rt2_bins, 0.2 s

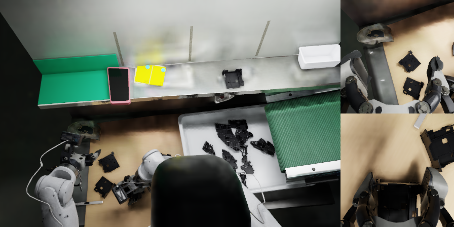R 313 229 26, -30 63 -72, 87 49 7, 79. L 460 347 232, 79 -20 -58, -28 -96 -4, 101. Camera 7 25 1315, 47 -2 -88, -8 -100 -2

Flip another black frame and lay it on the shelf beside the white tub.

0 132 120 148 128 126 121 174 128 118 122 128 131 127 42
